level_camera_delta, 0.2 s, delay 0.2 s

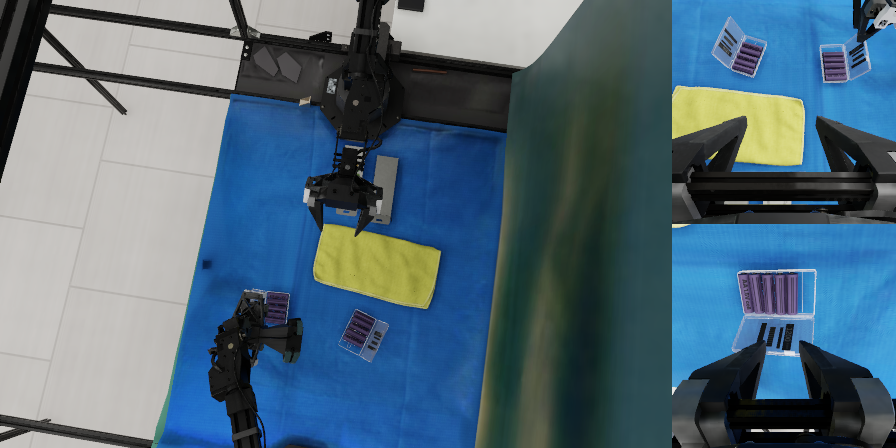R -175 1208 11, 9 98 16, -13 17 -98, 30. L 3 1079 195, -12 68 -72, -99 -2 15, 65. Camera 1302, 0 98 18, 100 0 0

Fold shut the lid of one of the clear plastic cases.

R458507508495497477499 L500500500500500500502
